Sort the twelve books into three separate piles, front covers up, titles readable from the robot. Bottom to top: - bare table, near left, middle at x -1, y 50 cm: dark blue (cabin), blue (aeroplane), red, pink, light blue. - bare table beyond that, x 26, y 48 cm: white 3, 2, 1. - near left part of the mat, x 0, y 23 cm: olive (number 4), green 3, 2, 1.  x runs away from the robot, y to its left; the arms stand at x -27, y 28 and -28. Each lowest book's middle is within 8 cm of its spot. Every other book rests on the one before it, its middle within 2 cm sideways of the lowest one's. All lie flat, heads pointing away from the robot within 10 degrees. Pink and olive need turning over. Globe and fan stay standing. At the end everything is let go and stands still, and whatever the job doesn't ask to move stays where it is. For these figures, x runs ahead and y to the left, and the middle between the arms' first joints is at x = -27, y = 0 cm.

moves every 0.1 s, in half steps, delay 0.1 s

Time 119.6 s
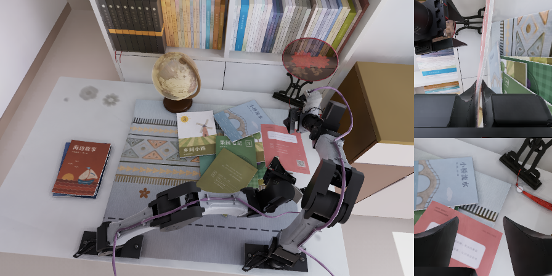C560 R586706396469548582594502534070 L567711354549524584493597477004

L502504500
L500504500
L500504500
L500506500
L500506500
L459480540493496505496
L418456580486494510496
L379430610480488509496
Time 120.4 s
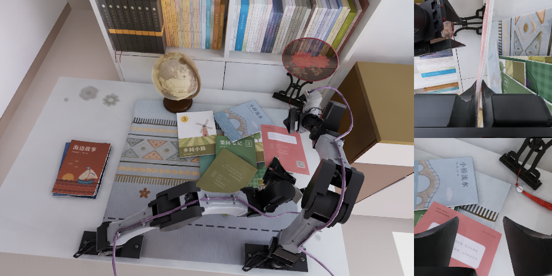C560 R586706396469548582594502534070 L564713356548531582485595473004

L353402630479482503496
L343404618478484500496
L344426596475488502496
L344452572468488497496
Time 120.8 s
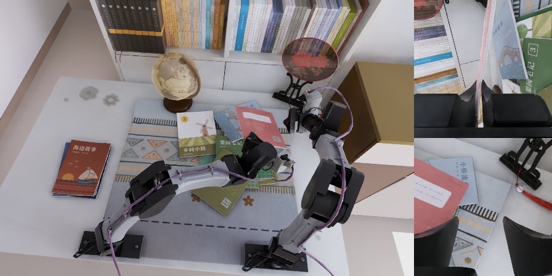C560 R586706396469548582594502534070 L538696377537543583485590460004

L342468559463486492496
L337470544458480483496
L332464535458474475496
L331462519457470467496
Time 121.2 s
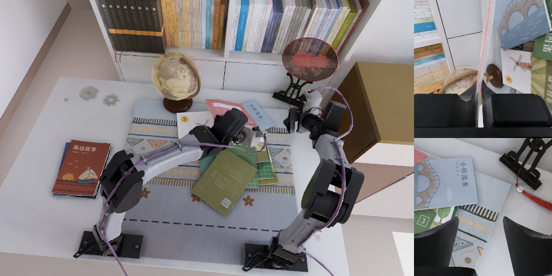C560 R586706396469548582594502534070 L510690387528560575493579440004

L335462505457466463496
L346468489458464459496
L358470479460464457496
L371470469465462456496
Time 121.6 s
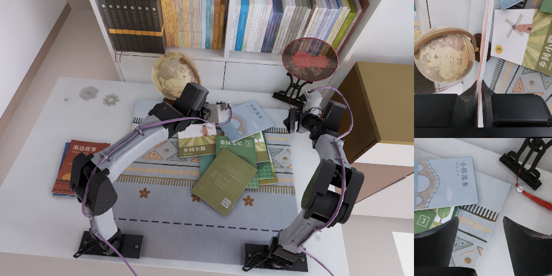C560 R586706396469548582594502534070 L480685387522572565519562424004

L381470462465460454496
L390470454467458454496
L397470451469456454496
L407472446473456453496
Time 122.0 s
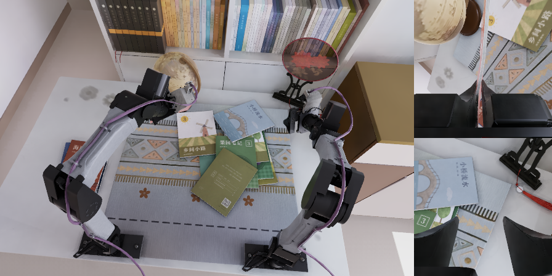C560 R586706396469548582594502534070 L455681378521581555552538424004

L416474444475454453496
L425482439475454455496
L430490434475454455496
L438498435475452455496
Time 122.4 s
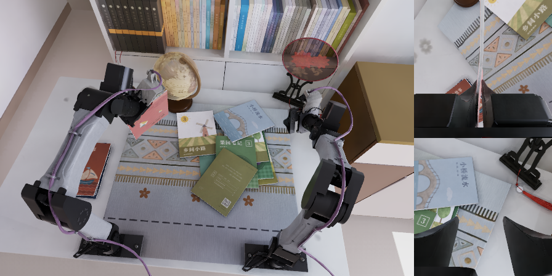C560 R586706396469548582594502534070 L440676369524582552577517439004

L442506432475452455496
L452518431473452457496
L460524433473450457496
L468528438475450455496
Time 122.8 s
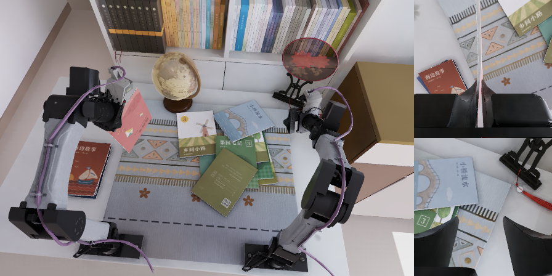C560 R586706396469548582594502534070 L431674360525582551591498459004

L472528439475448453496
L477528444477448454496
L480528446479448452496
L485530453481448452496
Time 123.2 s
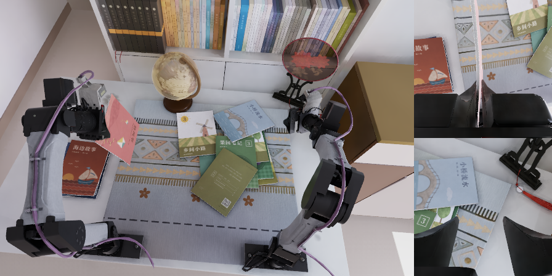C560 R586706396469548582594502534070 L424675352525581553597478488004

L487532455483446453496
L492534462486446451496
L491534470490446452496
L490534476494446450496
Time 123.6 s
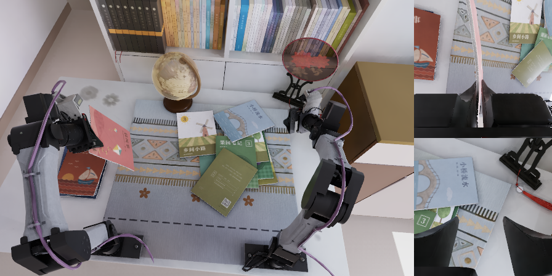C560 R586706396469548582594502534070 L419678346523578558590460519004

L491536478494446450496
L491538482498446451496
L490538486500446451496
L486540490502444450496
